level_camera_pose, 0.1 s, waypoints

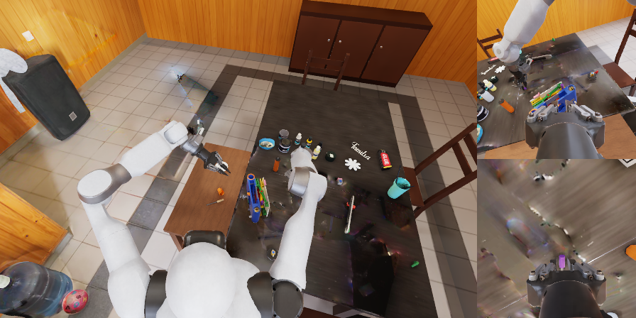R 371 1149 757, 16 98 15, -65 -1 76, 25. L -30 873 628, 73 65 -23, -43 17 -88, 17. Camera 1162, 2 77 63, 100 -2 0
R593787439516598515435499576025 L493718407573565477457517412017

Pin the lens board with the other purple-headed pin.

R593787439516597516435499576025 L493718407572565477457517411018
